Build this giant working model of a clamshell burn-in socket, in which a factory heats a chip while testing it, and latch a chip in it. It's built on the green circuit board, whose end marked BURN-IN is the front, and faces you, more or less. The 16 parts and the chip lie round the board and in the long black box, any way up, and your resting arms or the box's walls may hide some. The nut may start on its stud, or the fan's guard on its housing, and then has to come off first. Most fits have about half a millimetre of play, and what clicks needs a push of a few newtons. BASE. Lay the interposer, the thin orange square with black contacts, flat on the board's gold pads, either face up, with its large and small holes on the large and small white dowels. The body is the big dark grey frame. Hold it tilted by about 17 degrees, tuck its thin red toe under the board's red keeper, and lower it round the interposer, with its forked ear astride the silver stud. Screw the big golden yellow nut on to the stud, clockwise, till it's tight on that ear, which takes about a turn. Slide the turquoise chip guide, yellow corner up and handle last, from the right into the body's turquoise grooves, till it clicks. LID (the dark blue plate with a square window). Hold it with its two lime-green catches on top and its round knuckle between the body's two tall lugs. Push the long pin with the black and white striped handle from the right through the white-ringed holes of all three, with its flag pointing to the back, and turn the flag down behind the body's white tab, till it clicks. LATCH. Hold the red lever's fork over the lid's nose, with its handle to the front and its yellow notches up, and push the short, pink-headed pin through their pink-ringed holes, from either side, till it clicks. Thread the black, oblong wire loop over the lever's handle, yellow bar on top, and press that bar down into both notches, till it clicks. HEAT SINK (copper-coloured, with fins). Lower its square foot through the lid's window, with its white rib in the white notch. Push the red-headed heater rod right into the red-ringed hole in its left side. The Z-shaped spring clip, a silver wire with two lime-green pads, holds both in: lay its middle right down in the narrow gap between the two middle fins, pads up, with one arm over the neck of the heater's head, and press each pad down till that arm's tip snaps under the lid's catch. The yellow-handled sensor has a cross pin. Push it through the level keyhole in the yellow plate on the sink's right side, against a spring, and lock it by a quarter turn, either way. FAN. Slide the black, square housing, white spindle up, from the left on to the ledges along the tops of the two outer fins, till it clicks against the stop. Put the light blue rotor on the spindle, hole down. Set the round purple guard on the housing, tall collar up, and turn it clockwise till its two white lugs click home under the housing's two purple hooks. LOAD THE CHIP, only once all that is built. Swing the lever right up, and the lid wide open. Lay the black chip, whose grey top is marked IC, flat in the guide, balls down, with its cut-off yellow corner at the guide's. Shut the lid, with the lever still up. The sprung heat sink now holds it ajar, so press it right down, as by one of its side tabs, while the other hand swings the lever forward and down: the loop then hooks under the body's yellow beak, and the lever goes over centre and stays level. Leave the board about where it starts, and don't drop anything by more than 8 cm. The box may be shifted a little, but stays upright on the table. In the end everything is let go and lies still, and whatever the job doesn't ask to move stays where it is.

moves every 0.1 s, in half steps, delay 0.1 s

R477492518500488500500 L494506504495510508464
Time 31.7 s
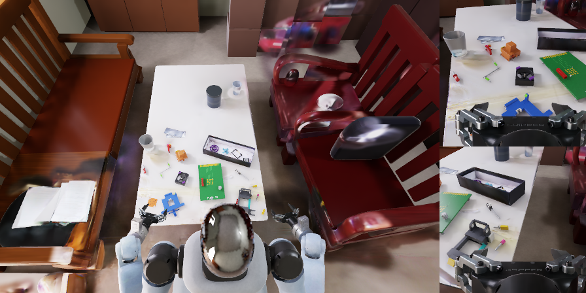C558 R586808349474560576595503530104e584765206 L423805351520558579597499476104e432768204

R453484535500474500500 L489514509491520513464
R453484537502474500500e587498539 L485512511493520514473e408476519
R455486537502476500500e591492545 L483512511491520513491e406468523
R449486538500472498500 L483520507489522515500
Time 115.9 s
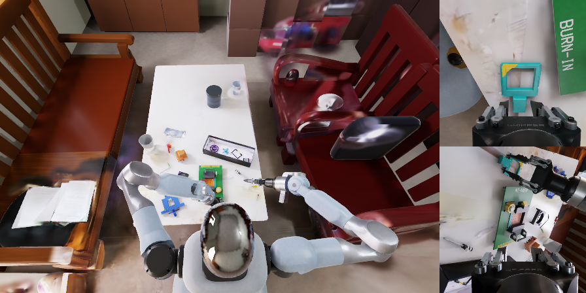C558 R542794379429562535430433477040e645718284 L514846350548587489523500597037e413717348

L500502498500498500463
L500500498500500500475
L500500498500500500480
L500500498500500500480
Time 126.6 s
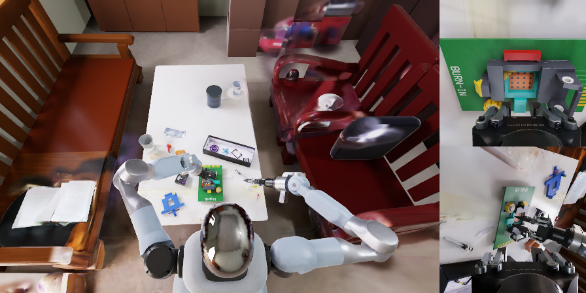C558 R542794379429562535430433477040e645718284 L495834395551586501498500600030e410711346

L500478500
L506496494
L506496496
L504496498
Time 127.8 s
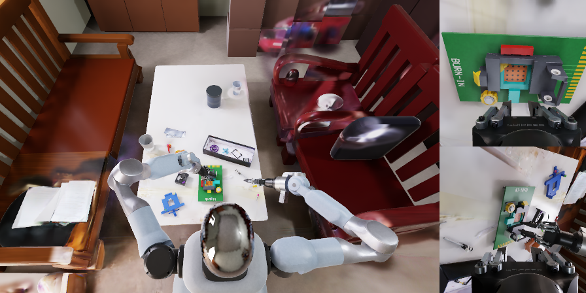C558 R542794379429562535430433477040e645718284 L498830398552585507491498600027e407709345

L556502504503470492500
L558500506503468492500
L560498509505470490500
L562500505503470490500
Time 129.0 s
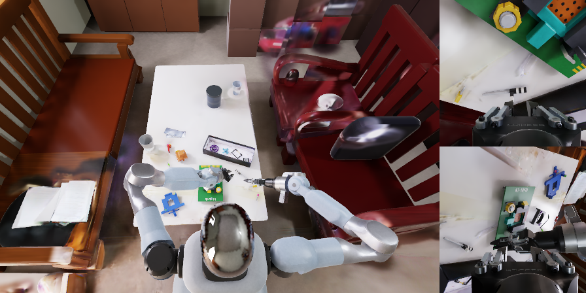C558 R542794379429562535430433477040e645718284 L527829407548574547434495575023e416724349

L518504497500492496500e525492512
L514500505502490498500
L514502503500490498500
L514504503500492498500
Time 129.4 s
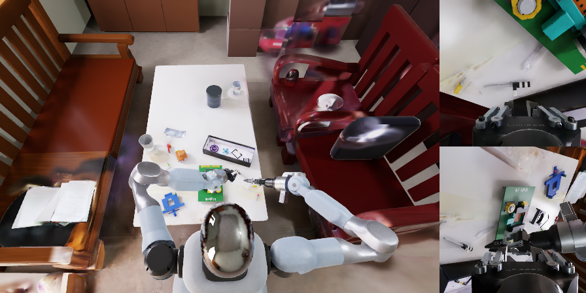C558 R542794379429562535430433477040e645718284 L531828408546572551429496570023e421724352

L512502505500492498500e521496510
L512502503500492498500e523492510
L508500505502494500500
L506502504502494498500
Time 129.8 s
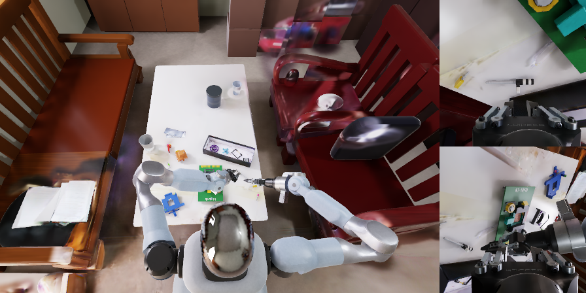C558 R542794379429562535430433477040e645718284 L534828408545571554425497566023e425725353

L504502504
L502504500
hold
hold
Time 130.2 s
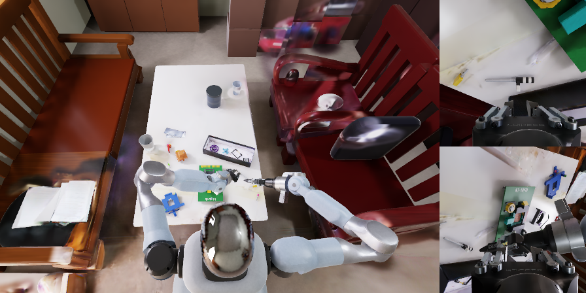C558 R542794379429562535430433477040e645718284 L535828409544571555424497565023e426726353

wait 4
L507522509
L513540515
L511544515
L507536515e528506506
L505528512500502502500e525500508
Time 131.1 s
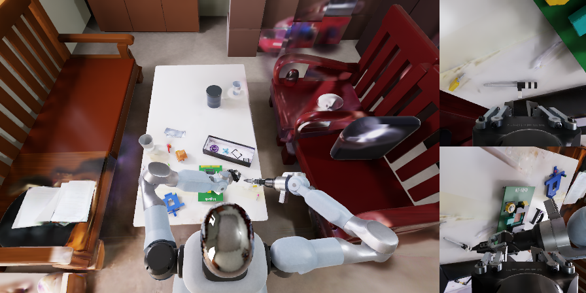C558 R542794379429562535430433477040e645718284 L538835411544571555424497565023e430729354

L503522512
L501516514
L502514506
L502512502
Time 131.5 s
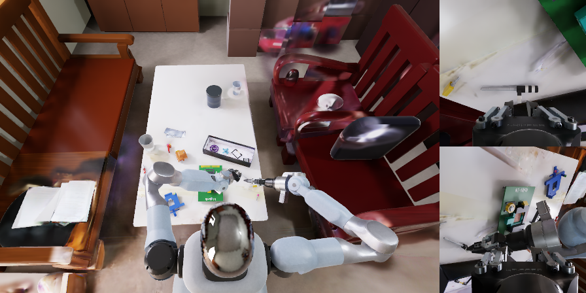C558 R542794379429562535430433477040e645718284 L539838413544571555424497565023e434730355

L502512504
L504512504
L504512506e516496503
L504510506e516494505
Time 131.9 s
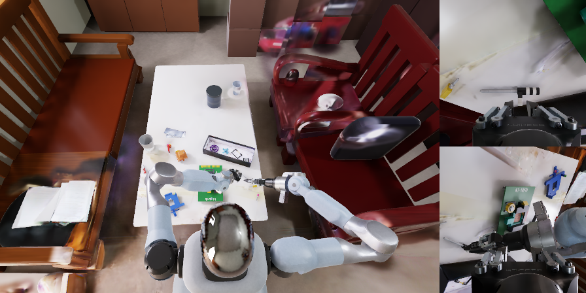C558 R542794379429562535430433477040e645718284 L540840414544571555424497565023e435731355

L500504506500500500477
L498500506500500500477
L496500502500500500487
L496500502500500500494
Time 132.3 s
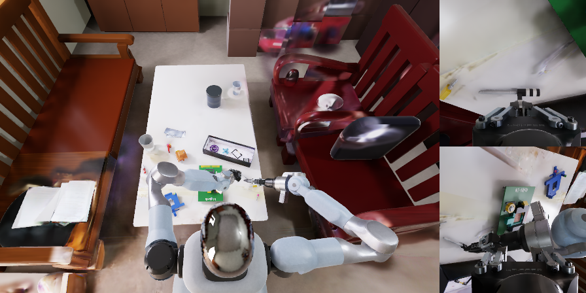C558 R542794379429562535430433477040e645718284 L540841415545571555424497565007e437731355

L496500502500500500494
L498500500500500500494
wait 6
R494500496493508510486 L498470500
R488502493485516519486 L498440500
R491506489485512515490 L504442504
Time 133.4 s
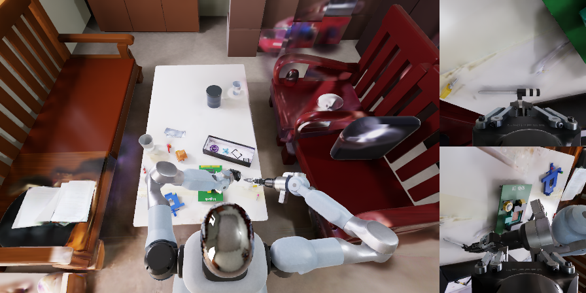C558 R540794379427558536434427485030e645718284 L539837415544571555424497565007e434729355

R489504487485510517500 L499450490493498485494
R487502489480516523500 L484452473484496475494
R489508487478518524500 L474454472482496471494
R487506487478516524500 L480462468482496469494
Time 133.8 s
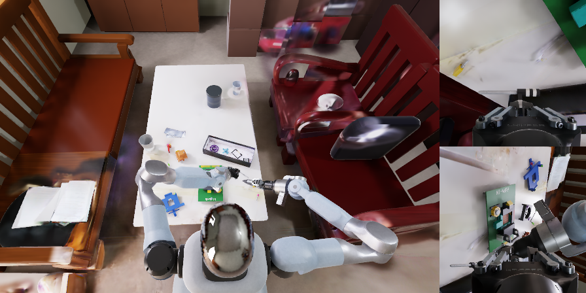C558 R538793377423553536443418498027e645718283 L537828412551569550423511563007e425725353

R489508487476516524500 L478470466482496467494
R489506489476514526500 L477474464480496466494e440492471
R487506487478514526500 L475476464480496468494e446490472
R487508487476512526500 L474472468482496471494
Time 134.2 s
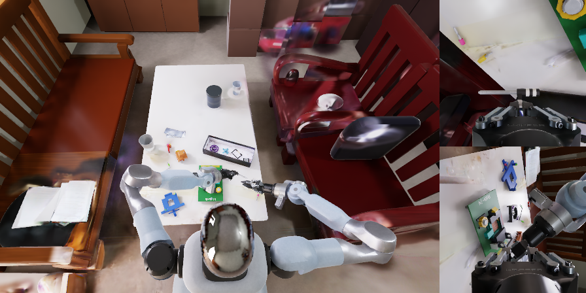C558 R535793375418543537461410518027e645719284 L533822405566561543427538558007e411724347

R485508487476512526500 L472474470480494468494
R487506489476510526500 L476474466480496468494
R487506485474510526500 L476474466480496468494e460498469
R487506487474510526500 L476474466480496468494e466494473
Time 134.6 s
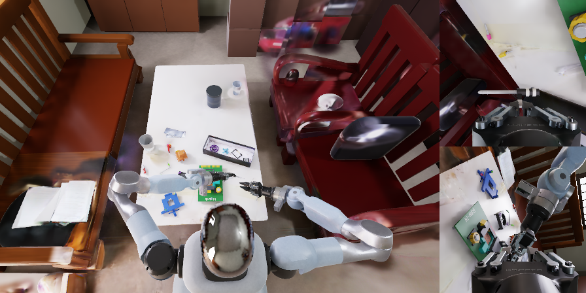C558 R532794373413532538484409539027e645720286 L528814397579548537439564547007e399726338

R485506485476508526500 L472476468482496471494
R485508487476506526500 L470476470482494471494
R487508487474506528500 L473478466480496468494
R487506487474506528500 L474474466480496468494e480498478
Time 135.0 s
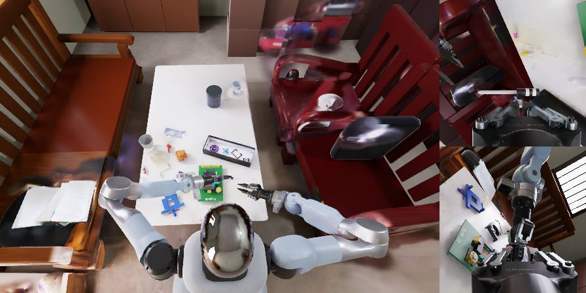C558 R529794371410522538502415553027e644723289 L523809391587536534452580537007e393726332

R487508487474504526500 L474476470480496468494e485492485
R487506487474502526500e495528512 L473476466480496470494
R489506489474502526500e493530510 L470480470480496470494
R489506489474502526500 L473480466480496468494e487504485
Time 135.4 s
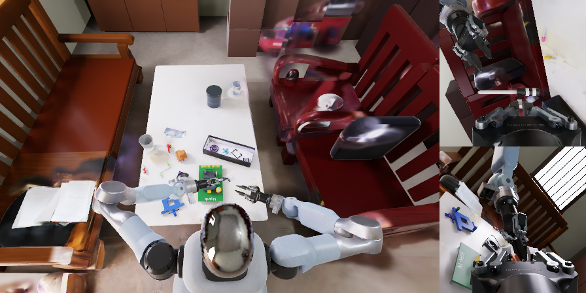C558 R526794368408510538520429568027e643727292 L518802385592520533472593524007e388727328

R487506489474500526500 L474478468480496468494e494498494
R485506487472498526500 L470480468480496472494
R485508487472498526500 L470478468480496470494
R487504489474498528500 L473478464480496468494e498504496
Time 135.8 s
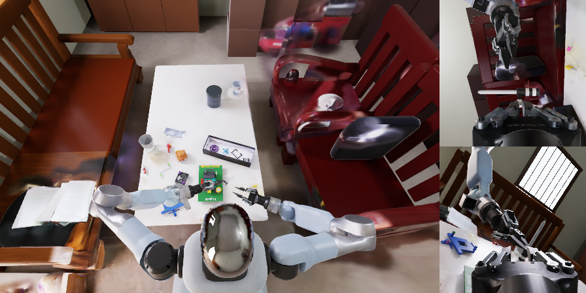C558 R522794366407500536532450581027e641736291 L511795378594500535497600508008e386728325

R491502489472498530500e471640377 L474480466480496470494e506500506
R501502492470500532500e468616397 L480482468482498475494
R512504497476502526500e474580424 L488488479487498483494
R510508497483502517500 L489492481491498485494e511496515
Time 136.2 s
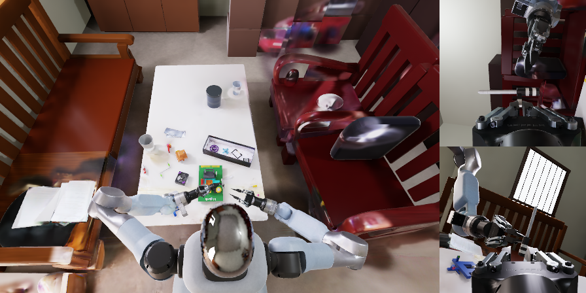C558 R519794364407490534536468588027e638752281 L507791373592488538514599497008e386729324

R500502498487500513500 L489488483491498483494e516492523
R494500496489498509500 L493494481491500489494
R496502498491498507500 L493494485493500491494
R498502498491498507500e487526481 L493490489495500490494
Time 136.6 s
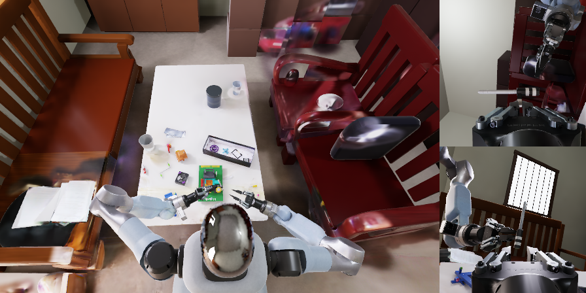C558 R519794363408485535538481591027e635758276 L505788370590481540524597491008e387729326

R496502498494500506500e484530473 L495496492495500492494e511496515
R498502498489500509500 L496500498e515492519
R494500496485496515500
R490504493483494515500e477536482
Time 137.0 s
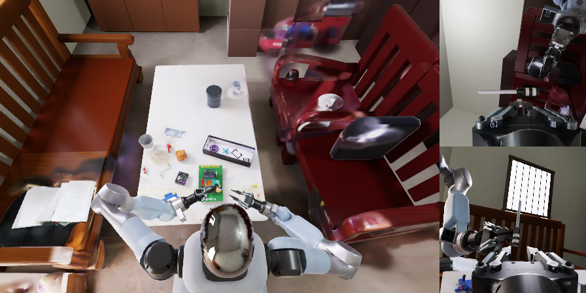C558 R518794362408481535537489592027e633762273 L504787369589479541528595489008e388728327

R492506495489496509500e476536474
hold
R504502504
hold
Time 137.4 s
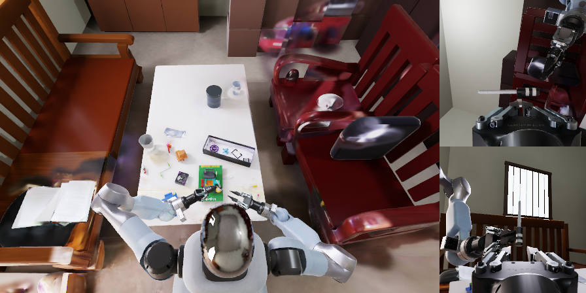C558 R517795361409478534535496593027e630767271 L504787369589479541528595489008e388728328

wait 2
R483496509496500500500
R469492514494500500500
R465484511496498502500e477530490
R469488506e473534486
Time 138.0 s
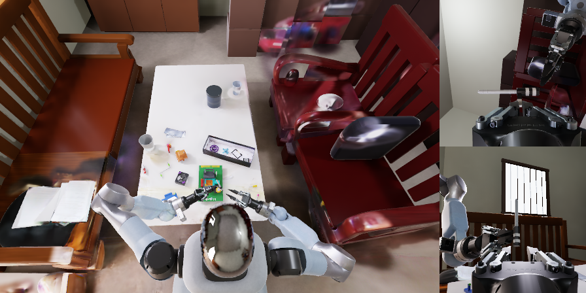C558 R514794364409480535536500593027e628768271 L504787369589479540528595489008e388728328

R477490506
R482492505
R490492503
R490494501e481520487
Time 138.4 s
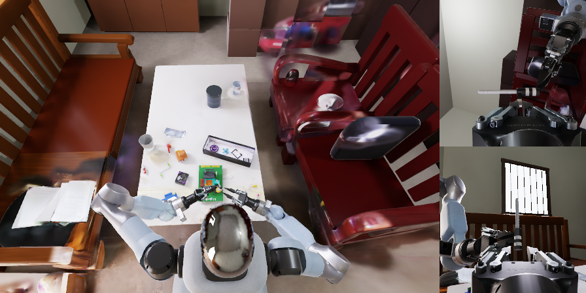C558 R510793365409479535536501593027e625773269 L504787369589479540528595489008e388728328

R488496501e477524484
R488494503
R488494503
R486492503
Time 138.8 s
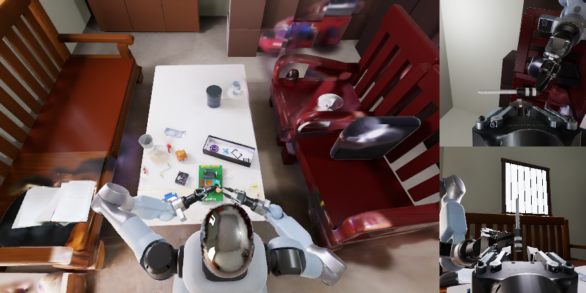C558 R508793366409479535535501593027e621776268 L504787369589479540528595489008e388728328

R490494501e484514493
R494496498500498500472e487512491
R498498498500500500472
R498498498502500500483
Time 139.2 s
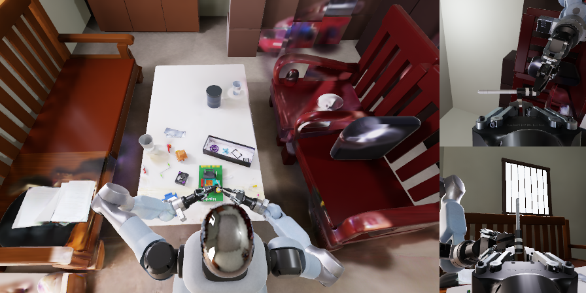C558 R507792366408479534535501594015e620778267 L504787369589479540528595489008e388728328

R498498500502500500488
R498498498502500500488
R498498498500500500488
hold
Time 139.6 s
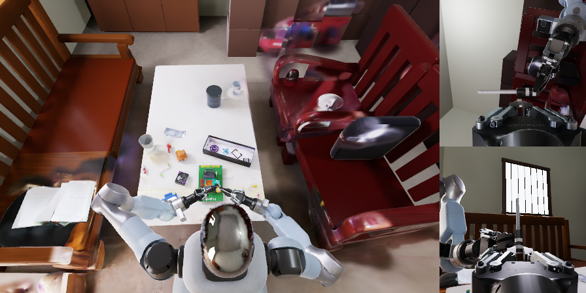C558 R507792366409479535535500594013e620778267 L504787369589479541528595489007e388728328

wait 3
L500500500500500500516
L500502500500500500516
L500502500500500500513
hold
hold
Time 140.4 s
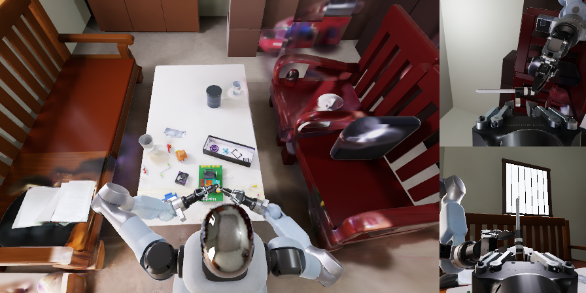C558 R506792366408479534535500594013e620778267 L504787369589479541528595489022e388728327

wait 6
L481504491
R500498500 L461510483
L442522478496496500500
L434524475492494499500
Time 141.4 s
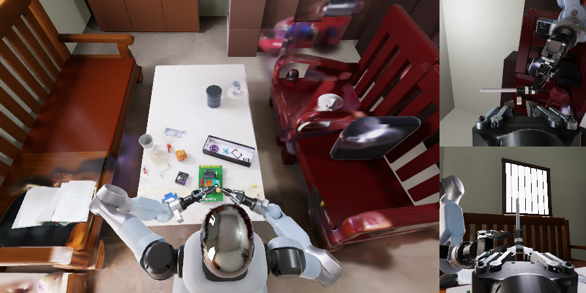C558 R506792366408479535535500594013e620778267 L499788367589478541529595489022e386728325

Re489508489 L434526473490492499500
R505510516509504487490e493506491 L449522484483484493523
R512520533516510475490 L463522491473478488523
R517520541518510471490 L471520490471476488515
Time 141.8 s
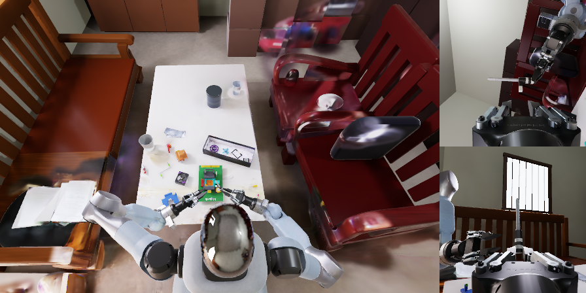C558 R507794368408484536537494593013e619779266 L487792364584479551533593483034e382729319

R515520539520510471490 L469518492471476488500
R515520541520510471490 L471518492471476486500
R515520539520510471490 L471520490471476486500
R517518541520510469490 L473518490471476488500
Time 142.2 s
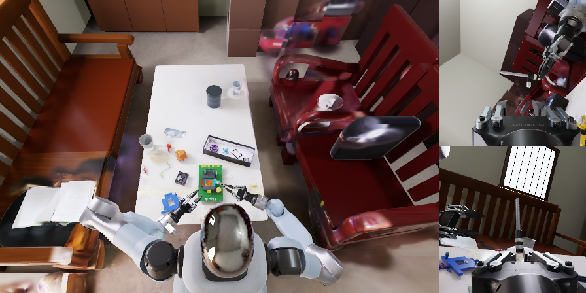C558 R510800376409499541540473588013e620777268 L480796364571484569546585472043e379732314

R515520541518510471490 L470516494471476488500e496502494
R515518541520510471490e492510503 L472516494471476486500e500502498
R515520541520510471490e490512501 L475516492471478486500
R515518541518510471490 L475516490471476486500
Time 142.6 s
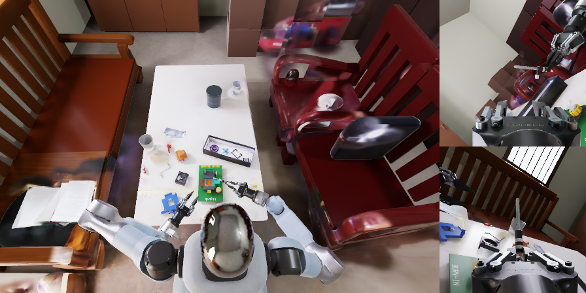C558 R513806384413513548537452580013e620778269 L474800364556494583559573465043e378733312

R515520541518510471490 L473518492471476486500
R515518541520510471490 L475516492473476486500
R513522539518510471490 L472514494473476486500e500496500
R511522539518510471490 L473514492473476486500
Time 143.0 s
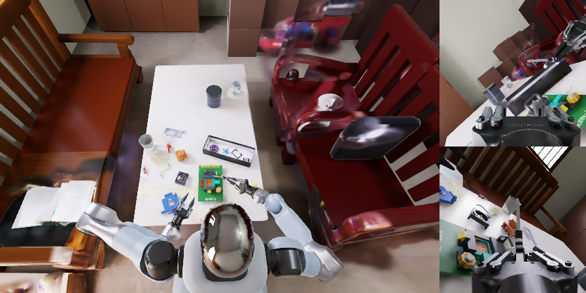C558 R517811392422524557530435569013e620779271 L467805364540508591571560464043e377734309

R511520539520510471490 L474514494473476486500
R511522539518508471490 L472514494473476486500
R511522539518510471490 L474512494473476486500
R515522541518510471490e479518508 L474510496473476486500e498480504
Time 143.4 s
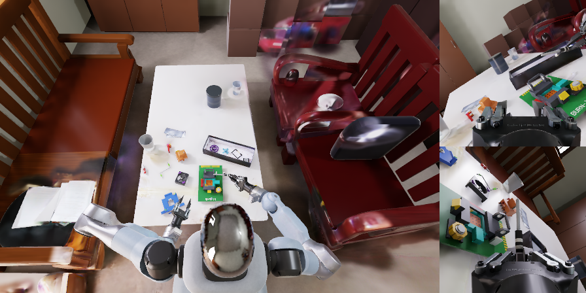C558 R520817401434532568517418555013e617781273 L459810362522526594584544468043e376732308

R513526537518510471490 L476508498473476486500e499478510
R517528541518512471490 L476510496473476486500
R515530539518510471490 L476510494475476486500
R512544529511508481490 L474508496475476486500
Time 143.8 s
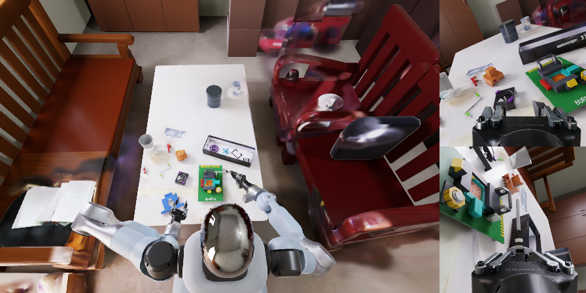C558 R523823409446535576501409542013e614784275 L452815361508544589592530477043e375728307

R509560519507506488490 L476508498475476486500
R507546509502502494490 L476506500477476486500e496464500
R506520504 L476506502477476486500e496462500
R504500506 L476508502475478486500
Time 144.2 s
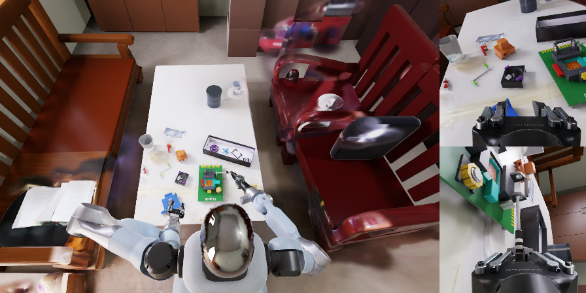C558 R524830410449535578497408540013e611786277 L446819360498559580597520488043e374723305

R502498504 L476506502477476486500
R502498504 L474504504477476486500
L476506504477476486500
R502500502 L471504508477474488500e492478475
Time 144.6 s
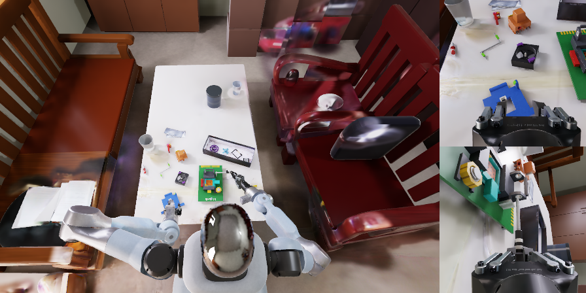C558 R524830411449535578497408540013e611786277 L439823358490577563600508505043e371717300

L473506508477476488500
L471506512479476488500
L467510510479474488500
L469508512481476489500
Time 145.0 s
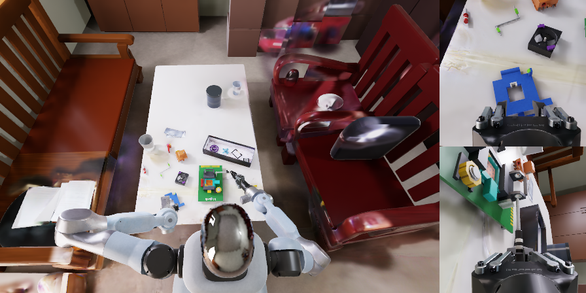C558 R524830411449535578498408540013e611786277 L433827357488589544597502522043e370714296

L473506510483482491500
L477504510486484493500
L487500509494490496500
L489500507496494498500
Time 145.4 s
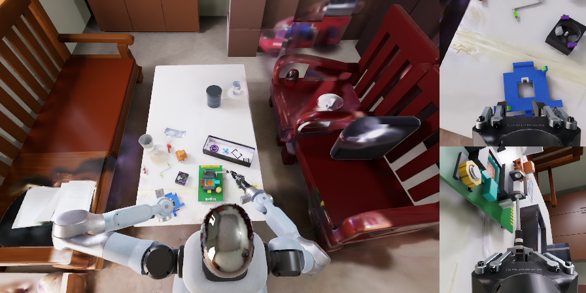C558 R524830411449535578498408540013e611786277 L429829357488593534595500532043e369713294

L490504501492492495500
L488502505492490495500
L488502505492490495500
L488502505492492497500
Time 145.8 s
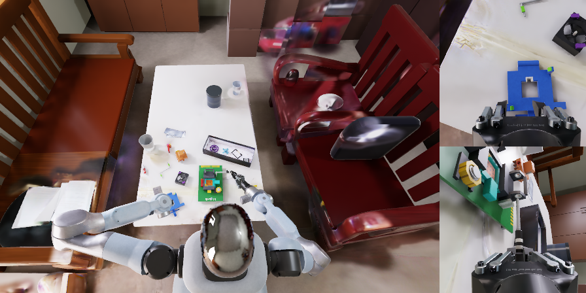C558 R524830411449535578498408540013e611786277 L427830356490596526592500538043e369713294

L490502505494492498500
L494500506
L498498504
hold
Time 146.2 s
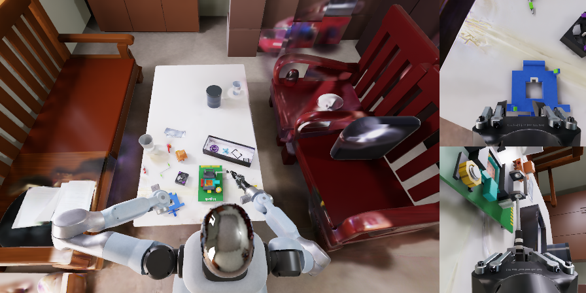C558 R524830411449535578498408540013e611786277 L426831356490597523591500541043e370713294

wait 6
L495524510
L493542517
L487548513
L487540507
